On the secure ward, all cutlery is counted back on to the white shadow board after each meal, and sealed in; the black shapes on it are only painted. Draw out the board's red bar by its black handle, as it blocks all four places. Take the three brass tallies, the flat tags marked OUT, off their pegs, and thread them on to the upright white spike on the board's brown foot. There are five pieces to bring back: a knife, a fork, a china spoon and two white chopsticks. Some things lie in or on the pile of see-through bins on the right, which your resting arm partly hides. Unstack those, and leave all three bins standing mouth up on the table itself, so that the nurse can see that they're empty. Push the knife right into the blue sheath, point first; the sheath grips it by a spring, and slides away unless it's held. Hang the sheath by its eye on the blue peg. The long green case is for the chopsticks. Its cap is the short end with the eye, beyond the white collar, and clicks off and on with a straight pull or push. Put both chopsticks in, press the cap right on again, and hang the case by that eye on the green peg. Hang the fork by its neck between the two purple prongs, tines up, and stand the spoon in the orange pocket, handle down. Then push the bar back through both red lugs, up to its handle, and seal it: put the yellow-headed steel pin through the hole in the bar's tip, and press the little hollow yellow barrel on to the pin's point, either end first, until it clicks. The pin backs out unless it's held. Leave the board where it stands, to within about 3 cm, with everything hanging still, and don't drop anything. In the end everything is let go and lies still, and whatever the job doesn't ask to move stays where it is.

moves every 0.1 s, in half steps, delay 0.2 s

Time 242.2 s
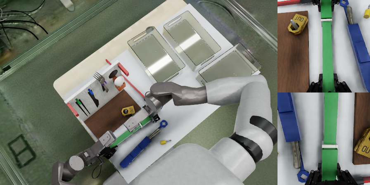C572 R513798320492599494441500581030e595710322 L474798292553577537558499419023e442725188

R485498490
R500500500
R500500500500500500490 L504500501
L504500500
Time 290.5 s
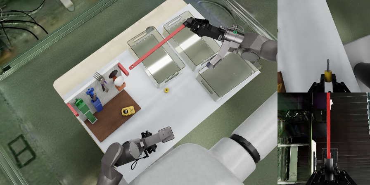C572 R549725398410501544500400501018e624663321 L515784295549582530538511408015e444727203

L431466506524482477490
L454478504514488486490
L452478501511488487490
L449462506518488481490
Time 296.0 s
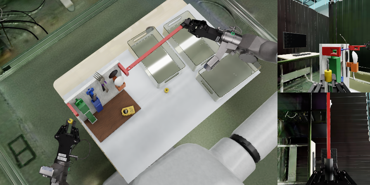C572 R546724396410500544500400500018e624662321 L440739307526466590596499472015e449726180

hold
hold
hold
hold
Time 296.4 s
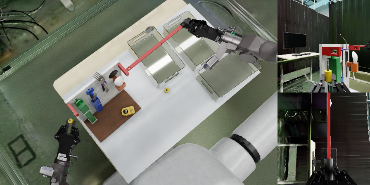C572 R546723396410500544500400500018e624661321 L440739307526466590596499472015e449726180

R501506498
R503508499500502500490
R501508496
R498508495
R492504493
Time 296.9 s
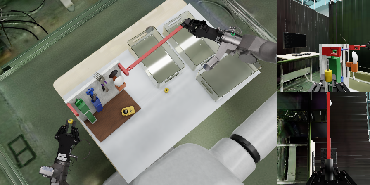C572 R546724396410500545500400500018e624662321 L440739307526466590596499472015e449726180

R490504492
R491502490
R491502490
R492502493
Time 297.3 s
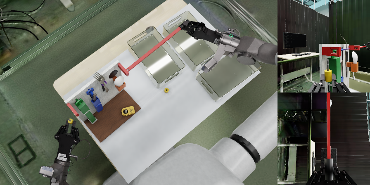C572 R545724394411500545500400500018e624662321 L440739307526466590596499472015e449726180

R492502493
R492502493
R494502493
hold
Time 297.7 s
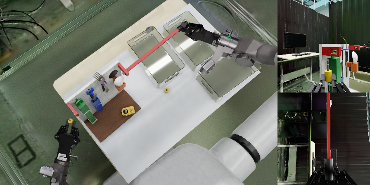C572 R542724393410500545500400500018e624661321 L440739307526466590596499472015e449726180

hold
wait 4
R484500486
R466500472
R453500461
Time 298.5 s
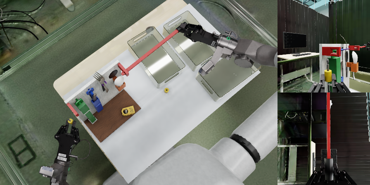C572 R541725391411500545500400500018e624661321 L440739307526466590596499472015e449726180

R453500459
R452500458
R453500459
R452498458
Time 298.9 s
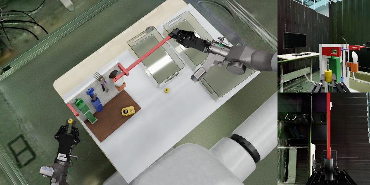C572 R532725384411500545499400500018e624660321 L440739307526466590596499472015e449726180

R451498460
R449498460
R449496460
R449496460
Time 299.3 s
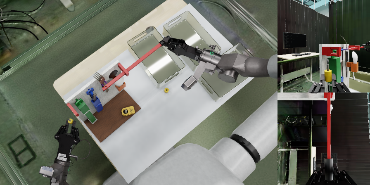C572 R523725376411501545499400500018e624662321 L440739307526466590596499472015e449726180

R451496460
R469496475
R472496479
R470496478
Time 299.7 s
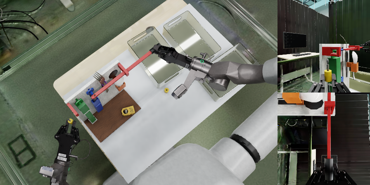C572 R515725369411501545499400501018e624665321 L440739307526466590596499472015e449726180

R467496473
R480496484
R483496487
R483496489
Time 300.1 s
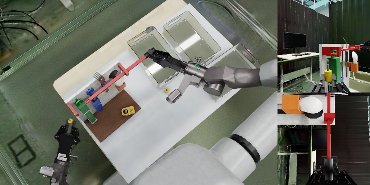C572 R510725365411501545499400501018e624668321 L440739307526466590596499472015e449726180

R483496487
R485496490
R485496490
R486496491
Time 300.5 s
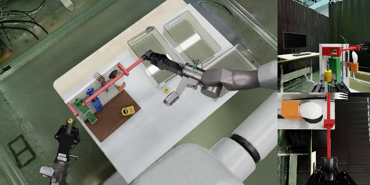C572 R508725363411501545499400501018e623670321 L440739307526466590596499472015e449726180

R486496491
R488496493
R493496495
R496496499
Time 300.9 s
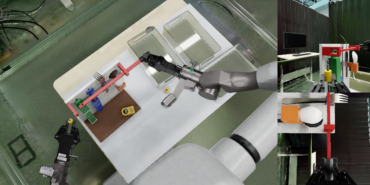C572 R505725362411501545499400501018e623671321 L440739307526466590596499472015e449726180

R498496499
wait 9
R494500498501498498490
R491498496
R489500494
R488500491500498500490
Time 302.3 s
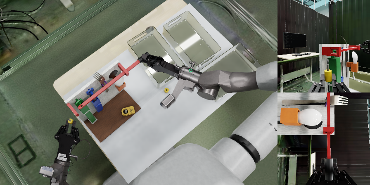C572 R504724361410501544499400500018e623672321 L440739307526466590596499472015e449726180

R491500495
R491500495
R490500492
R490500492
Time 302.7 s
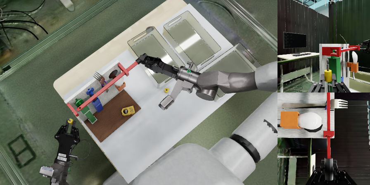C572 R503724360410501543499400500018e623673322 L440739307526466590596499472015e449726180

R490500492
R490500492
R490500492
R488500491
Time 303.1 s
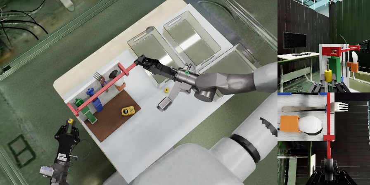C572 R501724358410501544499400500018e623674321 L440739307526466590596499472015e449726180

R489500489
R491500490
R489500489
R487500489
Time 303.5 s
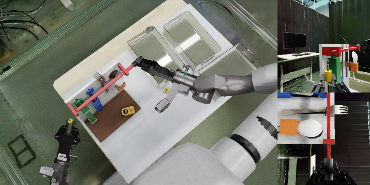C572 R499725357410501544499400500018e622676321 L440739307526466590596499472015e449726180

R489500489
R491500490
R489500489
R489500489
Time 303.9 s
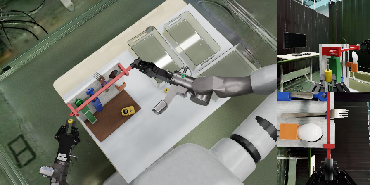C572 R497725355410501544499400500018e622678321 L440739307526466590596499472015e449726180

R489498489
R489500489
R489500489
R491500490
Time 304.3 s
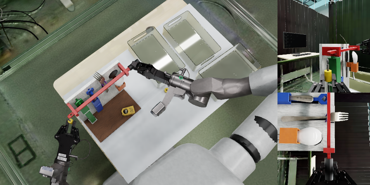C572 R495725354410501544498400500018e621680321 L440739307526466590596499472015e449726180

R490500492
R490500492
R490498492
R496500494
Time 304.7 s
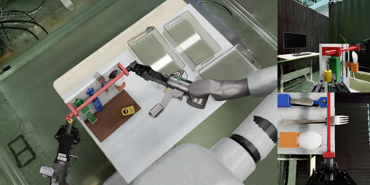C572 R493725352410501543499400500018e621681321 L440739307526466590596499472015e449726180

R497500497
R497498497
R497498497
R500500500
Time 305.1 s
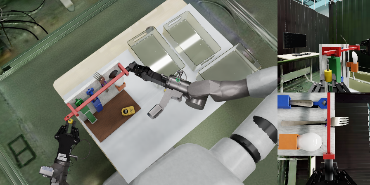C572 R493725352410501544498400500018e621682321 L440739307526466590596499472015e449726180

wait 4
L501498503
L504494506
L504492506
L503490503
L501490503
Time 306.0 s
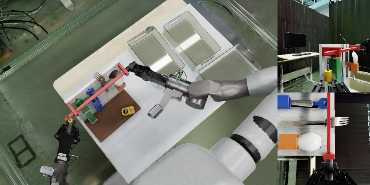C572 R493725352410501543499400500018e621682321 L440738308526466590596499472015e449726180

L500490500
L500488500
L500486500
L500488500
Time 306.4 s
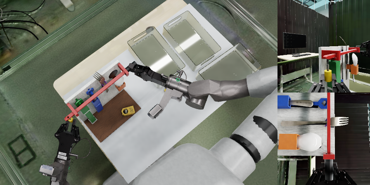C572 R493725352410501543499400500018e621682321 L441736308526466590596499472015e449726179

L498488499
L498486499
L498488499
L498488499
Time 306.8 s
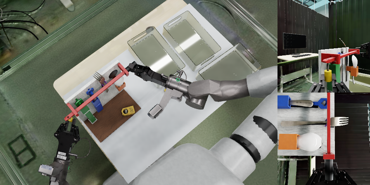C572 R493725352410501543499400500018e621682321 L441734308526465590596499472015e449725178

L500486500
L500486500
L498488499
L498490499
